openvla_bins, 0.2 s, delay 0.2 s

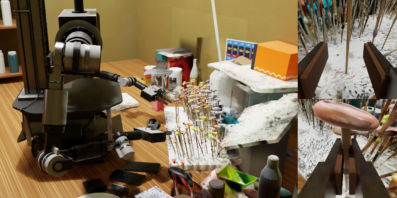R 98 167 1749, 78 0 62, 62 13 -77, 4. L 117 21 2195, 76 47 -45, -61 27 -75, 33. Camera 930, 0 -94 -34

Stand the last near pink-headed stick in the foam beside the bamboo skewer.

126 126 129 129 126 129 1 128 128 128 128 128 128 118
